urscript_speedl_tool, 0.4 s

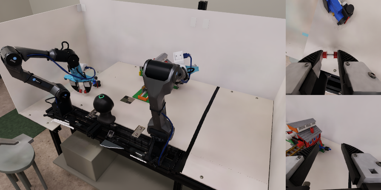R 214 502 966, 23 33 91, 95 -28 -14, 70. L -352 647 986, 2 97 26, 99 1 -14, 42. Camera 840, 0 57 82, 100 0 0

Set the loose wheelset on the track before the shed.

speedl(in_tool([0.000, 0.000, 0.000, 0.00, 0.00, 0.00]), a=5) # right
rq_move(65) # right
speedl(in_tool([0.000, 0.001, -0.001, 0.00, 0.00, 0.00]), a=5) # left
rq_move(255) # left
